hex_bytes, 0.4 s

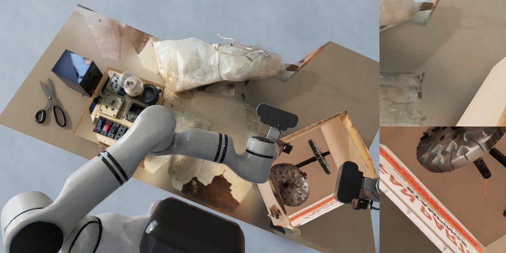R 486 819 28, 20 98 -2, 30 -4 95, 53. L 273 817 182, 42 86 28, 85 -26 -47, 52. Camera 973, 0 96 27, 100 0 0

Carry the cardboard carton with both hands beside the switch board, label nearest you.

8017F87FD800800800FFF7FC8057FF80E7F6809FFF
